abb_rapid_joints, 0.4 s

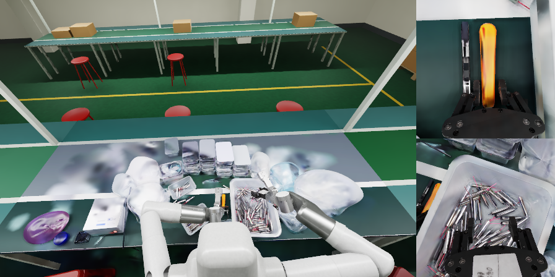R joints 112 85 -117 -130 112 38 -32, 420 -233 190, 62 23 -75, 35 -94 0, 50. L joints -76 21 109 -108 -129 -11 61, 402 -36 21, 53 -22 -82, -10 -97 20, 28. Camera -68 36 1161, 69 1 -72, -2 -100 -3
T_ROB_R: MoveAbsJ [112.2,84.5,-116.8,-129.9,112.2,38.5,-32.2], vmax, fine, tool0;
T_ROB_R: g_MoveTo 50.2;
T_ROB_L: MoveAbsJ [-75.6,20.7,108.9,-107.6,-128.7,-11.5,61.4], vmax, fine, tool0;
T_ROB_L: g_MoveTo 27.6;

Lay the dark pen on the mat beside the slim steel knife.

T_ROB_R: g_MoveTo 49.6;
T_ROB_L: MoveAbsJ [-80.6,22.3,104.3,-112.7,-134.0,-9.3,66.2], vmax, fine, tool0;
